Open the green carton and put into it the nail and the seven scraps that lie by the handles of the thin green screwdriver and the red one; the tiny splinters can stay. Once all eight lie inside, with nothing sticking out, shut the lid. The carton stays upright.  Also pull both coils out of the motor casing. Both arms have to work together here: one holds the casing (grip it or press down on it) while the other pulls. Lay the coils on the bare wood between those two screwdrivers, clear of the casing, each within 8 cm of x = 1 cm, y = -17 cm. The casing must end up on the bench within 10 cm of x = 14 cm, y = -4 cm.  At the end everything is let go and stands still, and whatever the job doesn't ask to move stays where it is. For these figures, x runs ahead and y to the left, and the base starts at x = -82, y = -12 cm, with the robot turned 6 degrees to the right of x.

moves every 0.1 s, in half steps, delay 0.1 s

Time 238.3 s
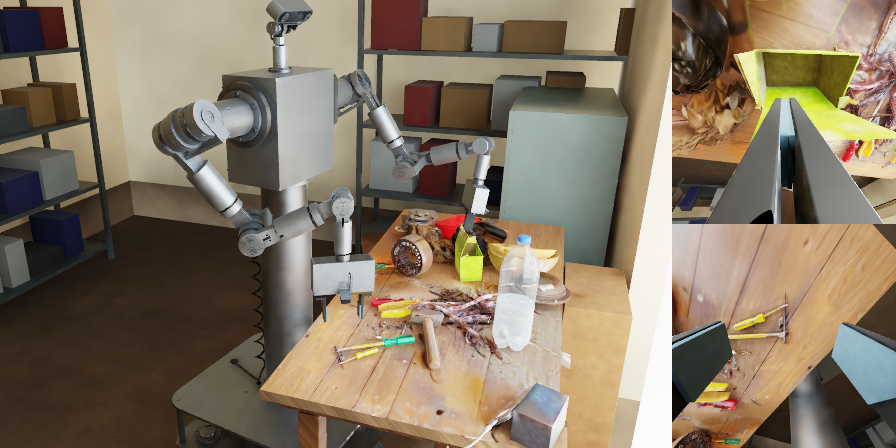C521 R506692586500600499402500482082e449644599 L611686728484598493500493400000e564633746 E500541

L455510498
L458518499
L461524500
L468528500
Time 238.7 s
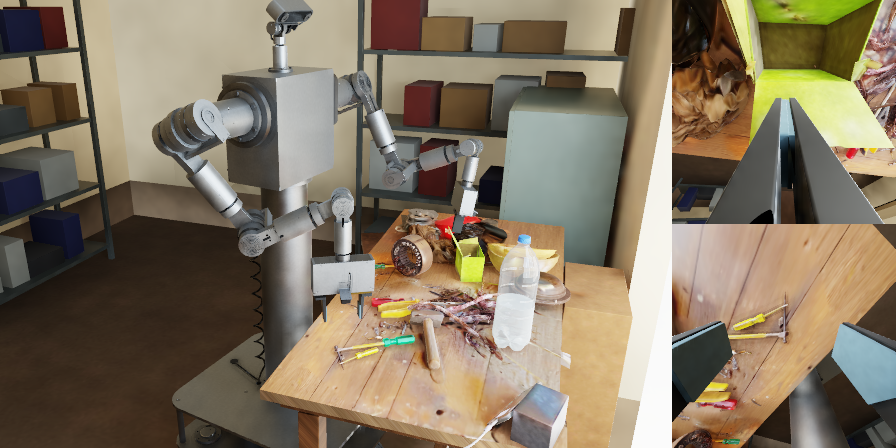C521 R506692586500600499402500482082e449644599 L602688728484599493500493400000e556639746 E500541

L472530500
L479528500
L484528500
L491516501
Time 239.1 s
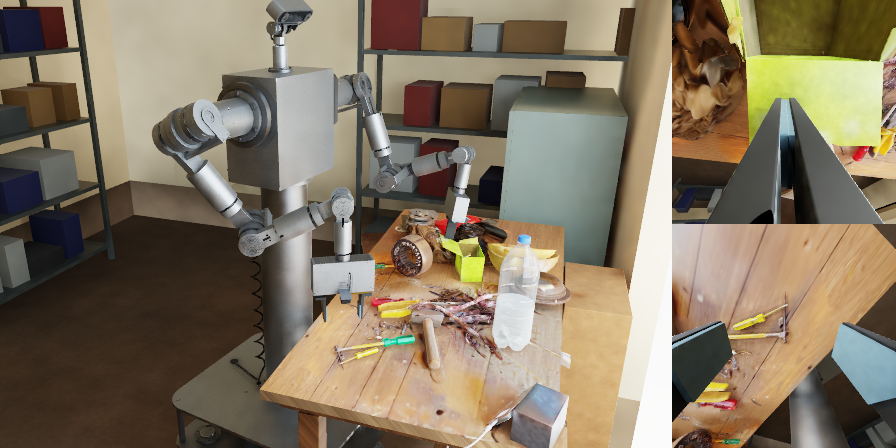C521 R506692586500600499402500482082e449644599 L597694728484598493500493400000e551642747 E500541

L497504502
hold
hold
hold
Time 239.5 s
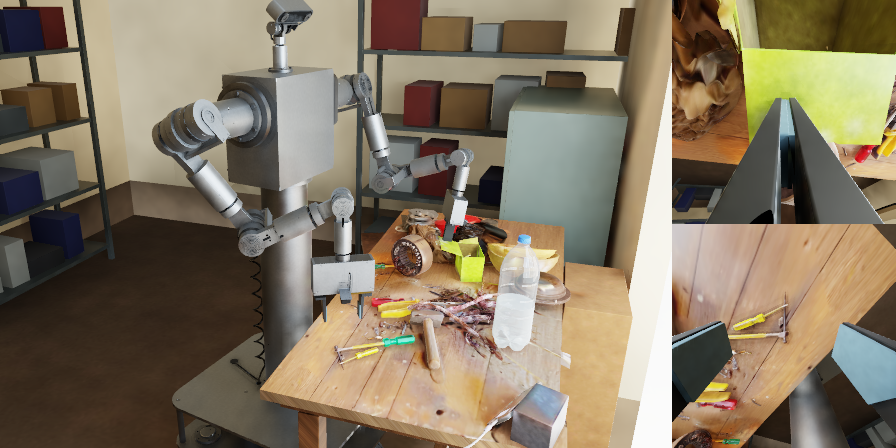C521 R506692586500600499402500482082e449644599 L596696728484598493500493400000e549643747 E500541

R500488500e500486500 L500488500e500486500
R500474500e500472500 L500474500e500472500
R500464500e502464499 L500464500e500464500
R500464500e502464499 L500464500e501464502
R500466500e502466499 L500466500e500466500
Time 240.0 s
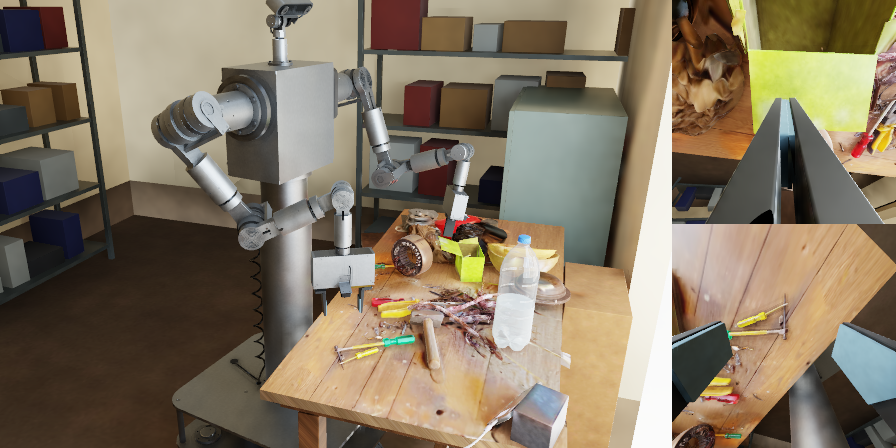C521 R506687586500600499402500482082e449639599 L596690728484598493500493400000e549638747 E500541

R500466500e503466501 L500466500e500466500
R500480500e503478501 L500480500e500480500
R500492500e502492499 L500492500e500492500
Re502498499 Le500498500
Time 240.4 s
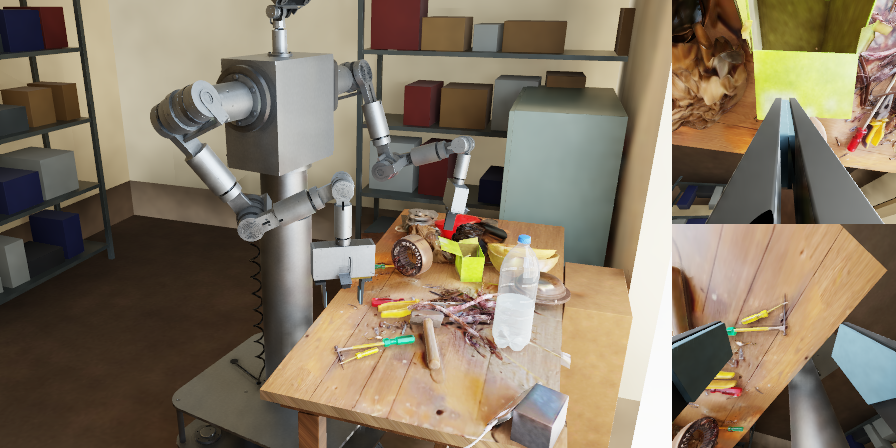C521 R506682586500600500402500482082e449634599 L596685728484598493500493400000e549633747 E500541

Re502498499 Le500498500
Re500498500 Le500498500
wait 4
L482506517501506497514
L464514533500510496509
L438526552503516494516
L418532571504522491513
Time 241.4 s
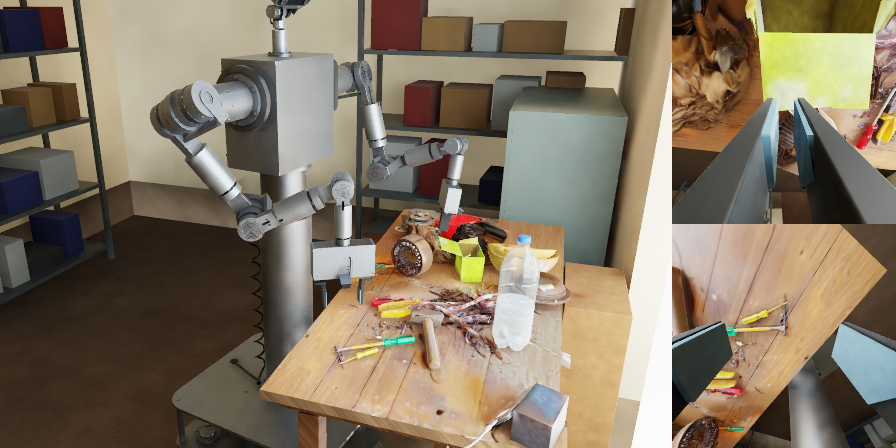C521 R506682586500600500402500482082e449634599 L591687732487599493494493400014e542636751 E500541

L408536577504524491521
L405538576506522490516
L399544554505522493515
L394550532503522494510
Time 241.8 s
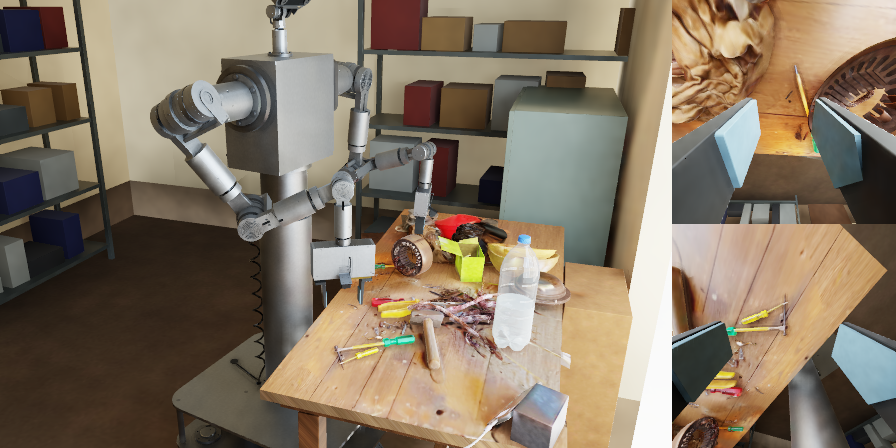C521 R506682586500600500402500482082e449634599 L572695748495600499476497403043e518641765 E500541

L396554505501520497500e376492510
L398556483500516500500e389488488
L402554471500514500500
L403552468500514500500
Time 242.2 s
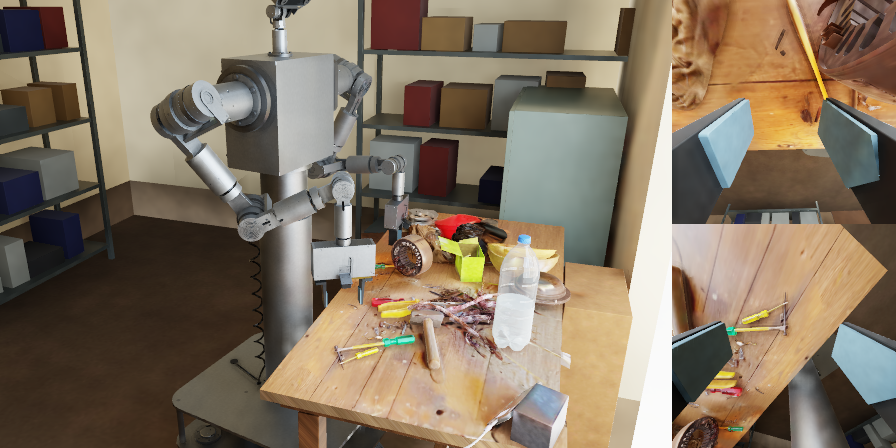C521 R506682586500600500402500482082e449634599 L551707748499600500463499407049e494639768 E500541

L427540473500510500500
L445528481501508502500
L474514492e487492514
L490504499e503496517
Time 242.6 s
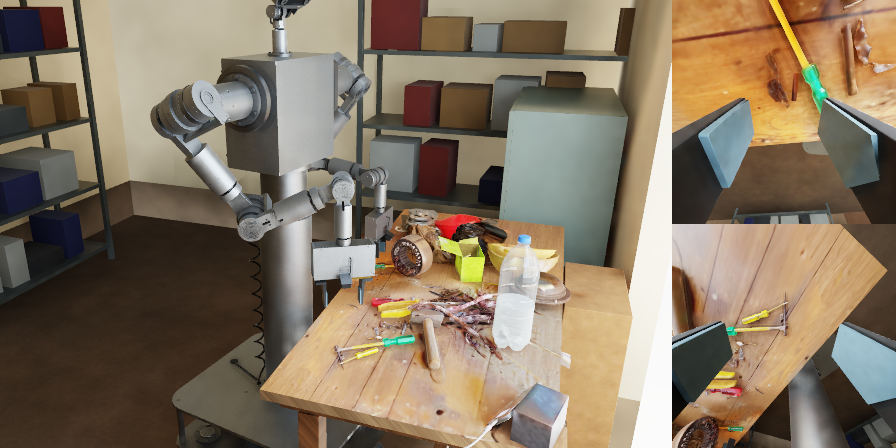C521 R506682586500600500402500482082e449634599 L538715742499600500456500410049e481636767 E500541

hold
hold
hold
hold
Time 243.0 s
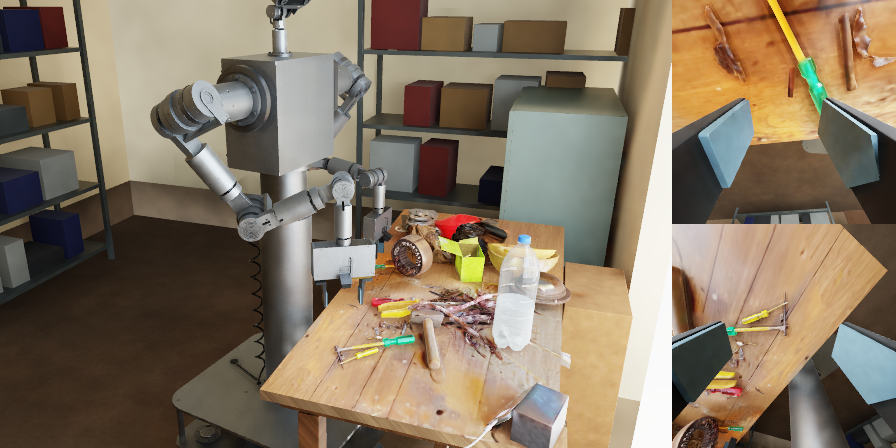C521 R506682586500600500402500482082e449634599 L537715742499600500456500410049e481636769 E500541

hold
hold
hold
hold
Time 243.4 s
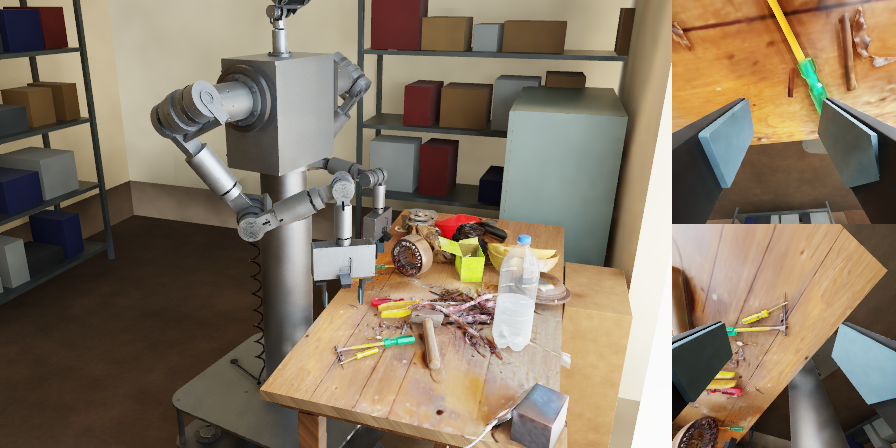C521 R506682586500600500402500482082e449634599 L537715742499600500456500410049e481636769 E500541

hold
L502504499500500500485
L501508497500500500485
L501510497500500500476
